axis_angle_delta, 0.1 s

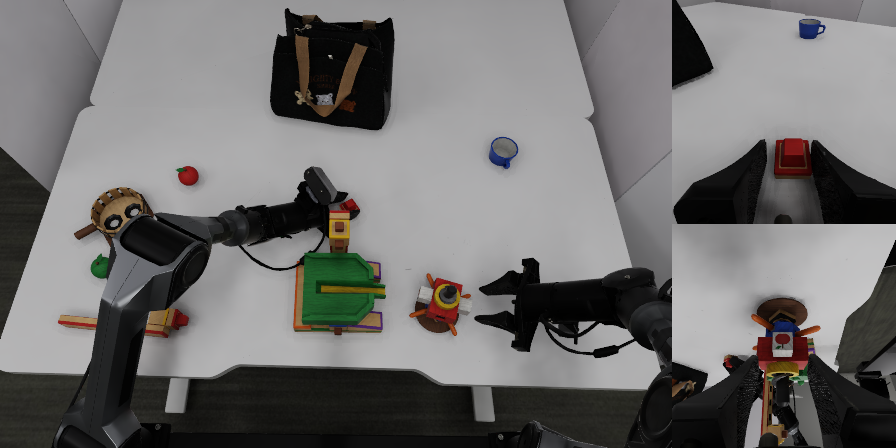R 224 -253 106, 17 62 -77, -96 26 0, 45. L 451 -20 20, 47 -74 -49, -85 -53 -1, 40. Camera -3 -9 848, 44 1 -90, 3 -100 0

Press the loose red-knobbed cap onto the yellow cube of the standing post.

right position: 0.0 0.0 0.0
left position: -0.1 -0.2 -0.5; rotation: 0.59 0.71 0.39 1.0; gripper: 4.1
